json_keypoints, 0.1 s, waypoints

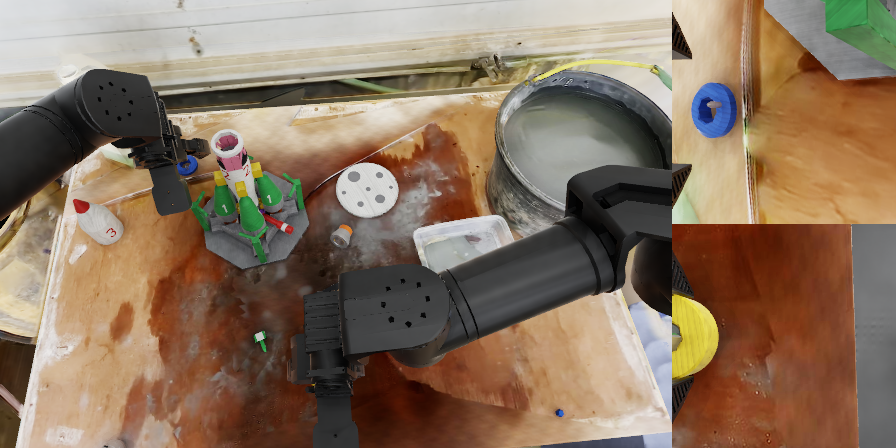R 247 3 42, 1 -1 -100, 1 100 -1, 55. L 665 262 55, 49 9 -87, -16 99 0, 72. Camera 155 -5 761, 44 -3 -90, -7 -100 0
{"right": {"points": [246.0, 4.1, 162.0, 246.6, -34.4, 42.3, 247.5, 40.3, 41.6]}, "left": {"points": [605.2, 251.8, 159.2, 657.0, 307.3, 55.5, 672.1, 216.8, 55.2]}}

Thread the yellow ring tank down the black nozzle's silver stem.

{"right": {"points": [246.8, 3.0, 149.9, 246.2, -13.7, 29.9, 246.7, 19.7, 29.9]}, "left": {"points": [605.7, 251.5, 159.6, 657.5, 307.2, 56.0, 672.5, 216.6, 55.6]}}
